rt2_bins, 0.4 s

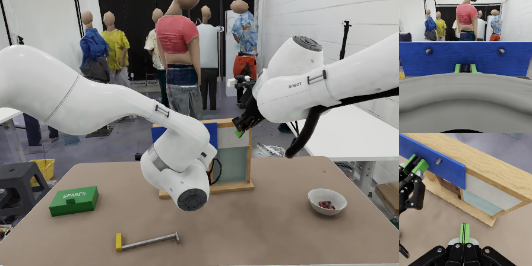R 496 -145 272, 50 35 -79, 57 -82 0, 0. L 559 31 228, 100 9 1, 9 -100 0, 21. Camera -268 -27 581, 93 1 -37, -1 -100 -4

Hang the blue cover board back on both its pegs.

0 128 128 128 128 128 128 255 129 128 128 128 128 128 80
